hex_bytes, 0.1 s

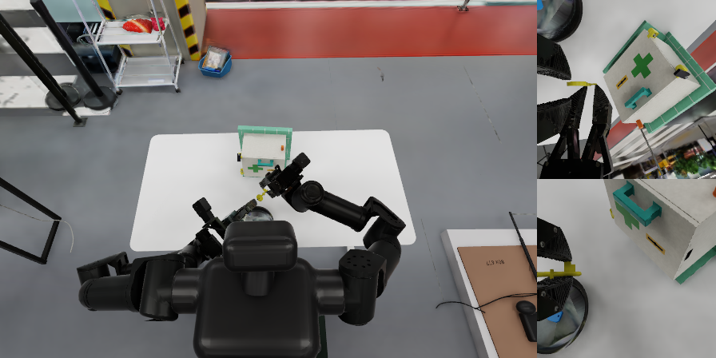R -20 1088 558, -30 92 27, 66 40 -63, 18. L -69 1043 480, 47 47 75, 62 -78 9, 23. Camera 1256, -1 87 49, 100 1 0

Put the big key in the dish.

7EC8008078037F6801FFF800800800800800800C46
